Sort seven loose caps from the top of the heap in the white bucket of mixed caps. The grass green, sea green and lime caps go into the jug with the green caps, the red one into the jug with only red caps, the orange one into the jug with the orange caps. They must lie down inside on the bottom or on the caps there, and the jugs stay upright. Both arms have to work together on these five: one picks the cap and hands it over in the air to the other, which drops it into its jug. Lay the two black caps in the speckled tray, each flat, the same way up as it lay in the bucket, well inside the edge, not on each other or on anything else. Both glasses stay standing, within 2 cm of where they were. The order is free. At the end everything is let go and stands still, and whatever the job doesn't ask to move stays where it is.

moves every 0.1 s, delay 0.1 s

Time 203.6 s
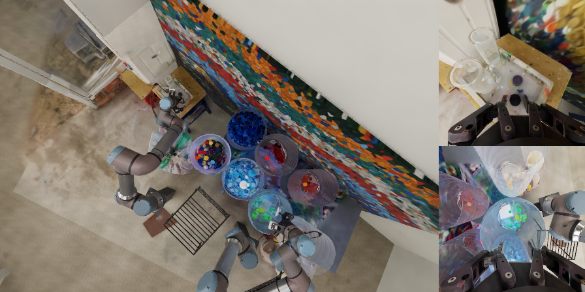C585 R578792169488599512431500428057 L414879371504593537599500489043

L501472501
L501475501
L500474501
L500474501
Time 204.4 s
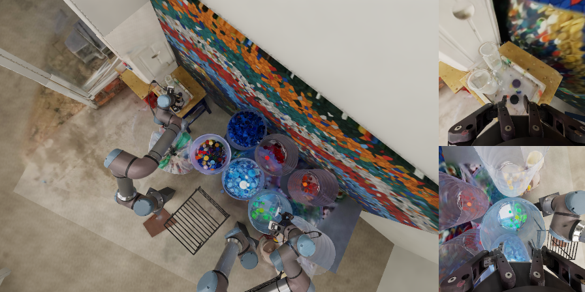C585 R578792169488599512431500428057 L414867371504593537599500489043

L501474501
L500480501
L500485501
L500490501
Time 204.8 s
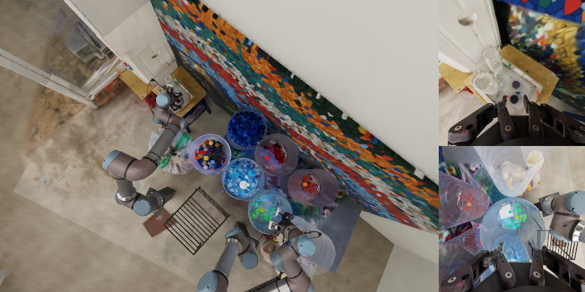C585 R578792169488599512431500428057 L414862371504593537599500489043

L500493501
L500495501
L500496501
L500497501
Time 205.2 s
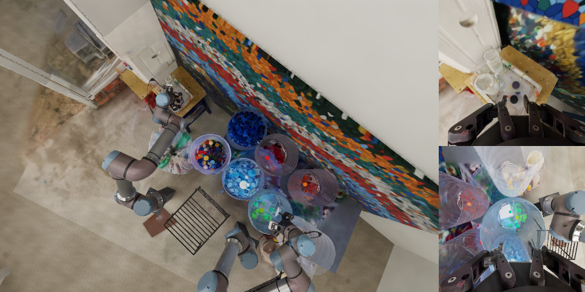C585 R578792169488599512431500428057 L414861371504593537599500489043

L500498501
hold
hold
hold
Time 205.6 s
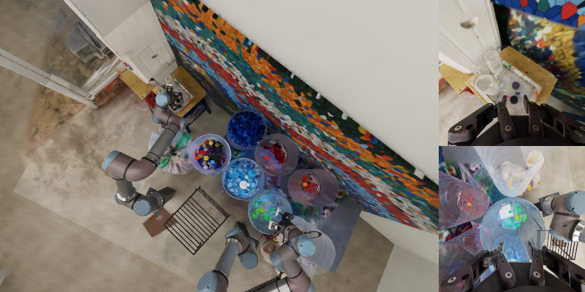C585 R578792169488599512431500428057 L414860372504593537599500489043

hold
hold
hold
hold
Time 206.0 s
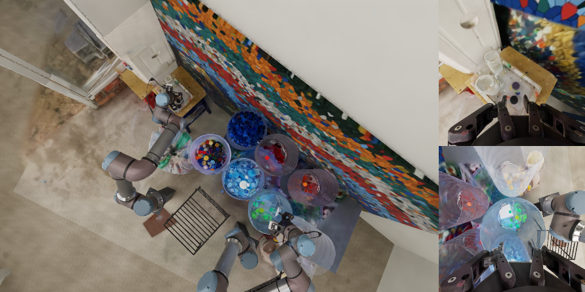C585 R578792169488599512431500428057 L414860372504593537599500489043

hold
hold
hold
hold
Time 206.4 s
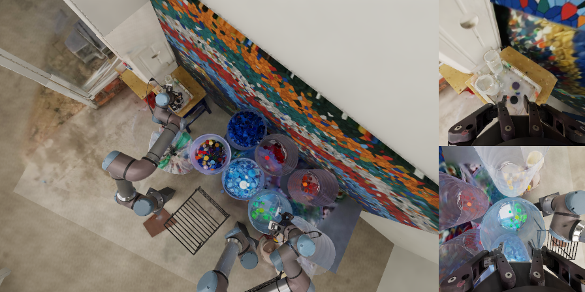C585 R578792169488599512431500428057 L414860372504593537599500489043

hold
hold
hold
hold
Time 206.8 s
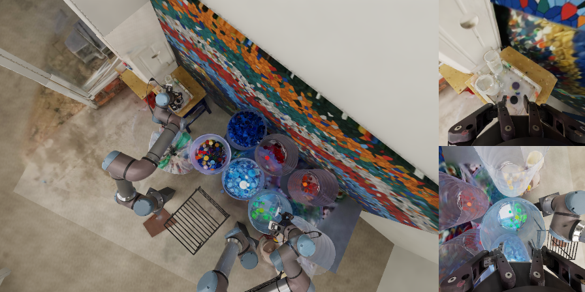C585 R578792169488599512431500428057 L414860372504593537599500489043

done
